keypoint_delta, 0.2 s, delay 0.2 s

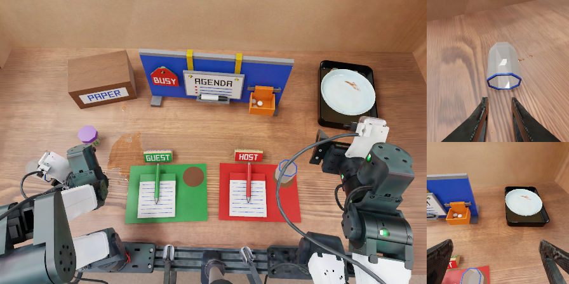R 288 532 277, 15 42 90, 99 1 -17, 94. L -435 742 260, -82 50 27, 33 4 94, 26. Camera 799, 1 89 45, 100 -1 0

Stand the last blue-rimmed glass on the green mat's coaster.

R500500500495500501504500499 L497497503504501508501504500
